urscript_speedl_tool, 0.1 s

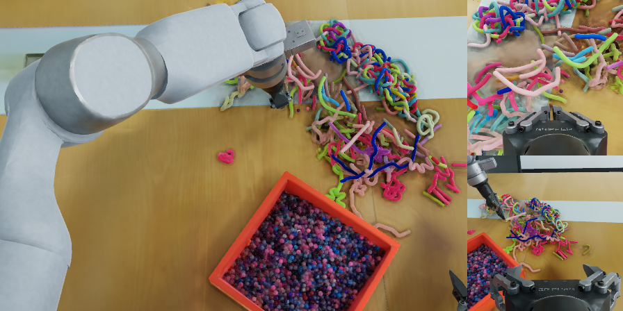R 373 840 143, -14 60 79, 99 2 16, 102. L 96 997 485, 23 97 8, 35 -1 -94, 6. Camera 1009, 0 94 35, 100 0 0

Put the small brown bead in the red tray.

speedl(in_tool([0.000, 0.000, 0.000, 0.00, 0.00, 0.00]), a=5) # right
rq_move(0) # right
speedl(in_tool([0.006, 0.005, -0.013, 0.00, 0.00, 0.00]), a=5) # left
rq_move(255) # left
